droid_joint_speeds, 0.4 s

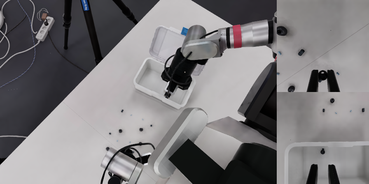R joints -13 -69 29 -104 100 -57 7, 216 -293 125, -6 37 -93, 99 17 1, 18. L joints -40 30 -72 -98 -151 -77 -42, 172 71 39, 0 0 -100, -80 60 0, 14. Camera 151 19 940, 19 -24 -95, -78 -62 0

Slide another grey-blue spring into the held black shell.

[0.00, 0.00, 0.00, 0.00, 0.00, 0.00, 0.00, 0.80, -0.04, 0.02, -0.03, -0.01, 0.05, 0.03, -0.04, 1.00]
